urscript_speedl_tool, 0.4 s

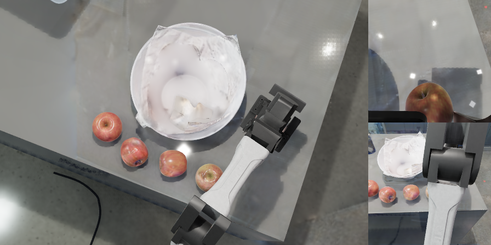R 217 1232 280, 27 88 39, 82 1 -57, 71. Camera 1301, 0 97 24, 100 0 0

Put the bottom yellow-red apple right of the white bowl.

speedl(in_tool([-0.011, 0.000, 0.018, -0.01, -0.05, 0.00]), a=5)
rq_move(68)
